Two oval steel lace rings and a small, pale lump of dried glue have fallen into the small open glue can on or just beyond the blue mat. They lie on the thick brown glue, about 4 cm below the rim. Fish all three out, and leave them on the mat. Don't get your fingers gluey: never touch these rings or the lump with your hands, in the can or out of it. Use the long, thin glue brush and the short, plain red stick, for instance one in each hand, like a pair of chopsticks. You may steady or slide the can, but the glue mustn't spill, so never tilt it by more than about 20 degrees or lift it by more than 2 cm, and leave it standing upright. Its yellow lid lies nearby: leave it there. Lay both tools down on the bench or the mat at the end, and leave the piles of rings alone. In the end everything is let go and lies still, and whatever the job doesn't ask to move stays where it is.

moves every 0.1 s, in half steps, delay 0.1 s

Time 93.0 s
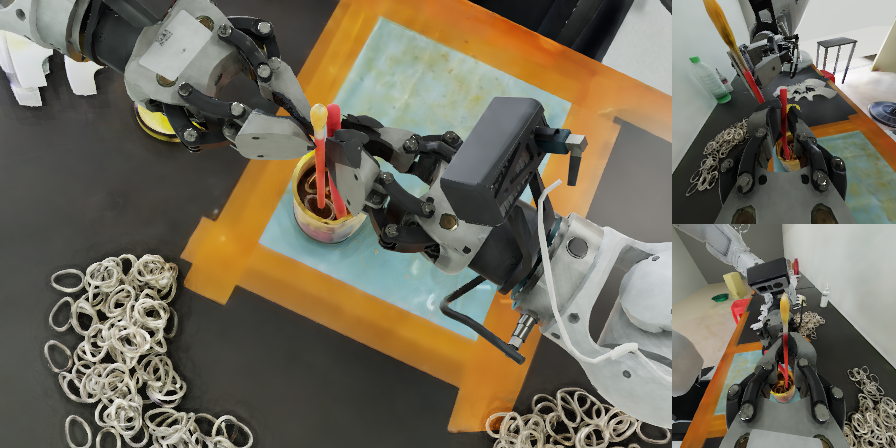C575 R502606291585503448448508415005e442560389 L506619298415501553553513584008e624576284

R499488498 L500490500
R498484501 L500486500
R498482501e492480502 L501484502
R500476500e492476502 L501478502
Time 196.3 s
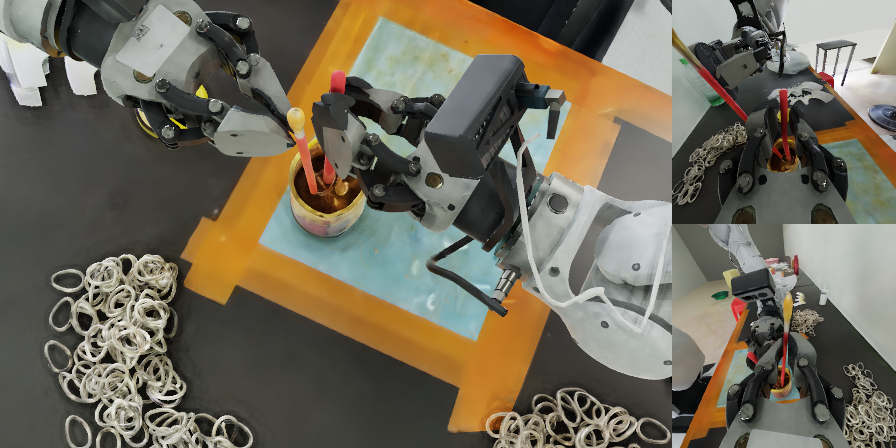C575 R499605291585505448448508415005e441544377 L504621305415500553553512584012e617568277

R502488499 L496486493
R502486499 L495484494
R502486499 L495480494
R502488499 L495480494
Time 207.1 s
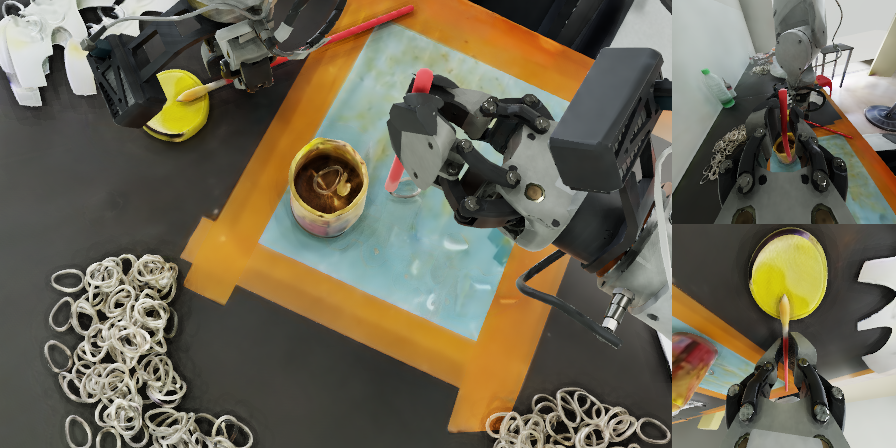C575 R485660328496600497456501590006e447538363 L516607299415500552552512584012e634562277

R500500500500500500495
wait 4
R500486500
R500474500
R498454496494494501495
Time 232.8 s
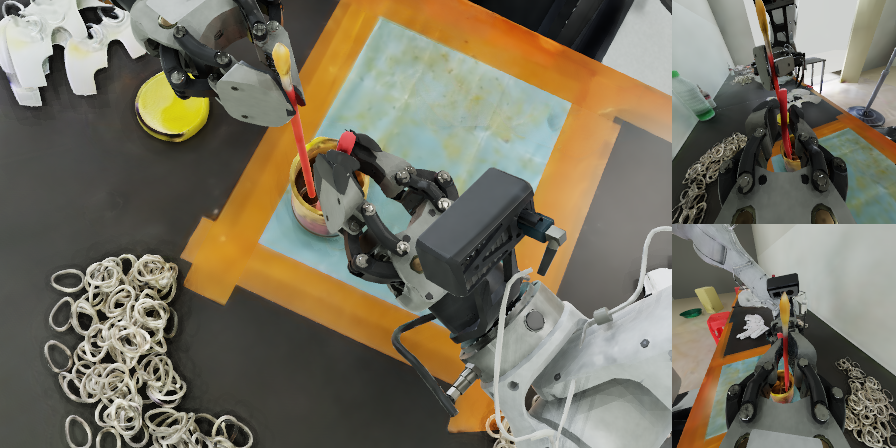C575 R499605296571492430430504428006e439547387 L505618295429490570569510571012e598569280

R505476493508504498495 L515476515496504502490
R510482493509502500495 L515486519492504502490
R510488493507500501495 L508490516491502500490
R508494494505498502495 L507494514495500498490
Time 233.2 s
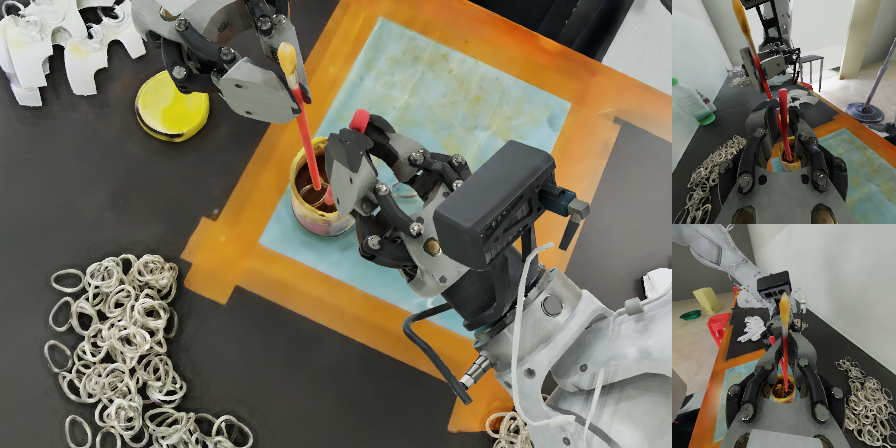C575 R500602294570496429429508430006e438545388 L508616298430493571570514570012e604566277

R507496496504498500495 L506492512496500500490
R509498495505500502495 L506496511495500498490
R512500496506500503495 L504498512494500497490
R512500496505498502495 L503498510
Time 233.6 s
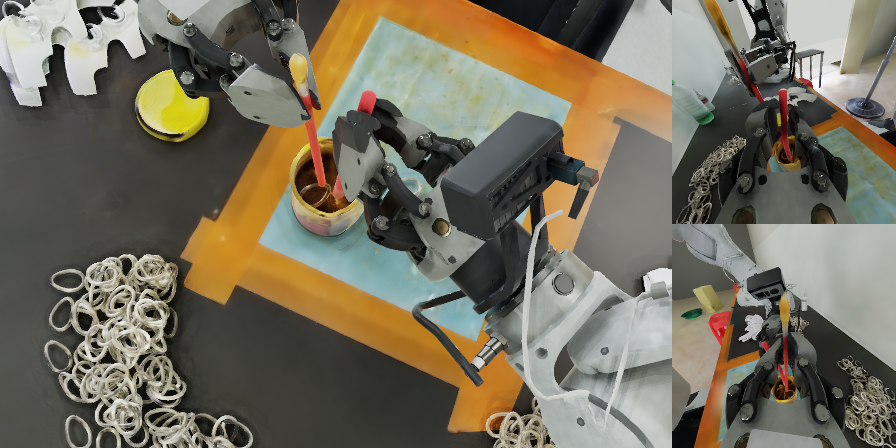C575 R502601293570500429429509430006e438543388 L509615300430497571570515570012e607564275

R505500497 L501496506
hold
Re499504507
Re499506507
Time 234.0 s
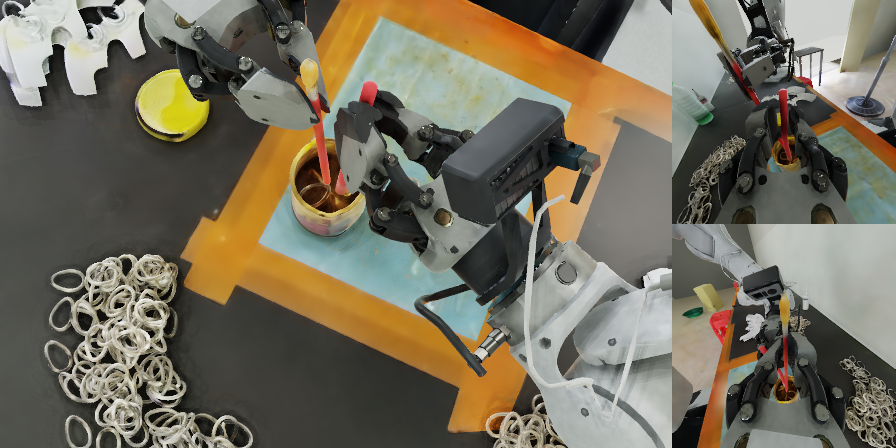C575 R503601293571501429430510430006e438543387 L509615301430497572570515569012e608563275

hold
hold
hold
R495502498 L493502504499498498490
R488504495501498502495 L485504506499496498490
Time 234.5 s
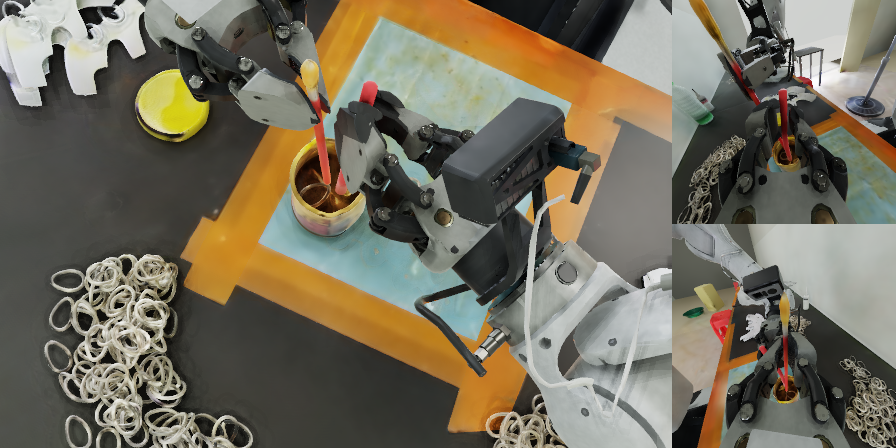C575 R503602293571501429430511430006e438543388 L508615301430498571570515570012e608564275

R485506492 L483504507
R484506490 L482508509
R489506492 L485512506
R493508495 L490514503
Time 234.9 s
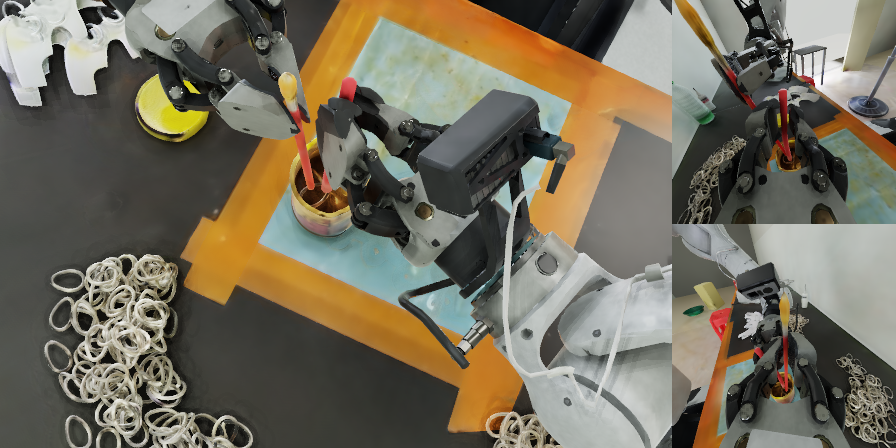C575 R499603291571502430430510429006e438544387 L505616302429498570569516571012e606565276

R499512498 L496516502
R502514499 L500518504
R502510499 L502516504
R501508497 L502516504
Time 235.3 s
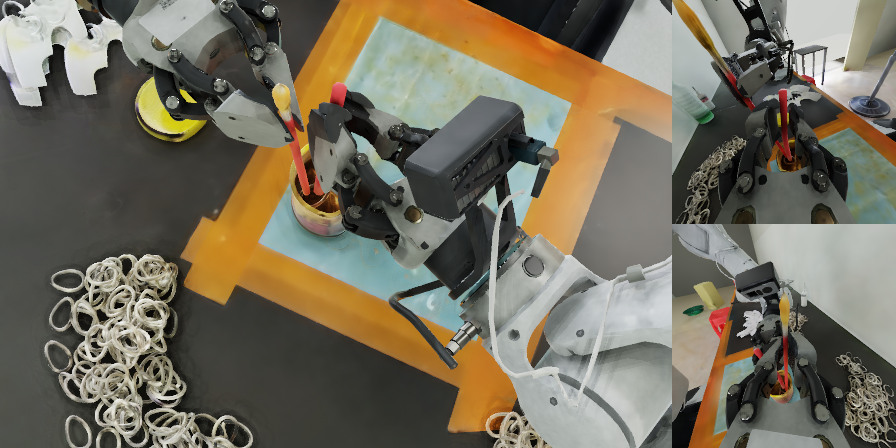C575 R499606291571502430430510429006e439545386 L504618302429498570569516571012e604566277

R502510499 L501516502
R502512499 L502518504
R502512499 L502516504
R502506499 L502512504
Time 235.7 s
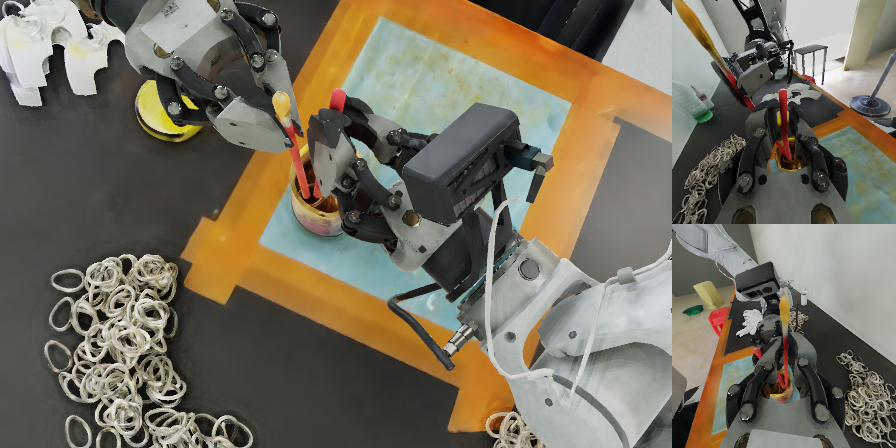C575 R499607291571501430430510429006e439546385 L504620302429498570569516571012e603567277

R501504502 L502508504
R501504502 L502506504
R501504502 L502504504
R501504502 L502504504
R501504502 L502504504
R501504502 L501504502
R500504500 L501504502
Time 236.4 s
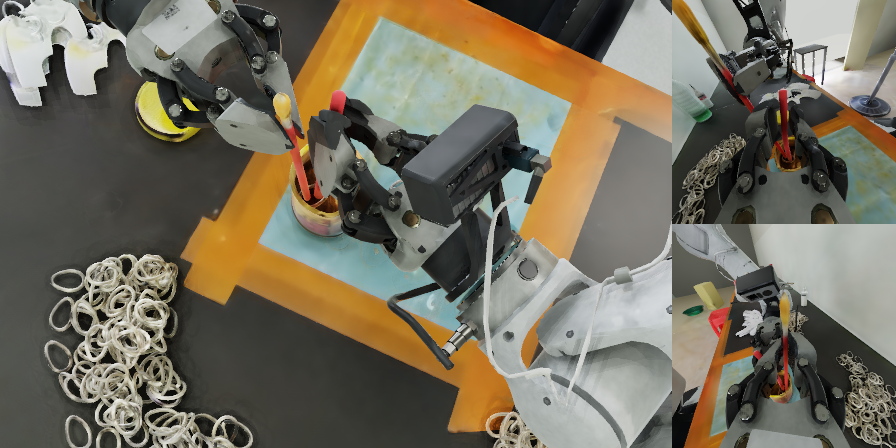C575 R499607291571501430430510429006e439546384 L504621302429498570569515571012e603568278

R500504500 L501504502
R500504500
R500504500
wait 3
R500502500 L500500500
R500500500
L503500501
R499500498 L507500501
R497500499499500498495 L507500496
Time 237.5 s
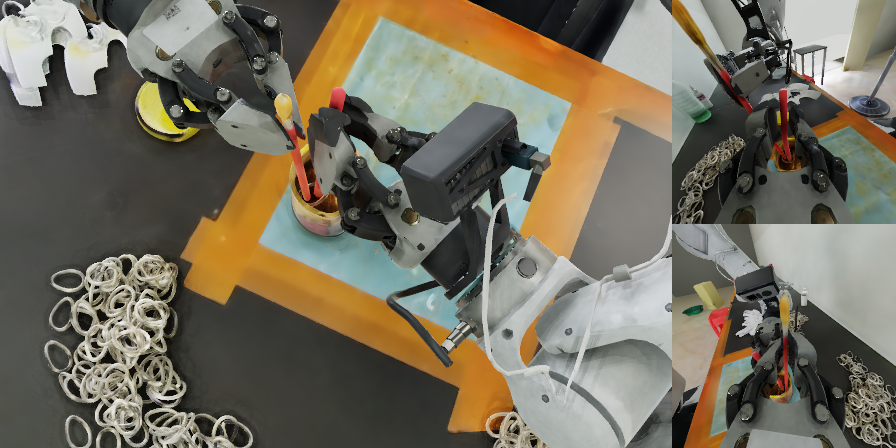C575 R499607291571501430430510429006e439546384 L505621303429498570569515571012e603568278

R496500500 L506500490501500502490
R496500502 L507500487
R497500504497500499495 L506500486
R497500504 L504500487501500502490
